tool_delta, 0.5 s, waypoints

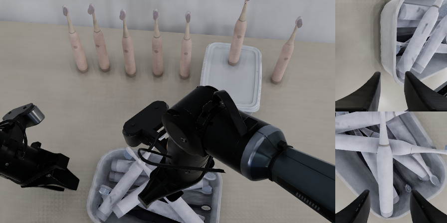R 18 574 237, -8 99 7, 74 1 68, 43. L -182 614 252, 58 81 -5, 80 -58 -15, 27. Camera 727, 0 84 55, 100 0 0

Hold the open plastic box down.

R508490511499495497499 L502503516492494496499
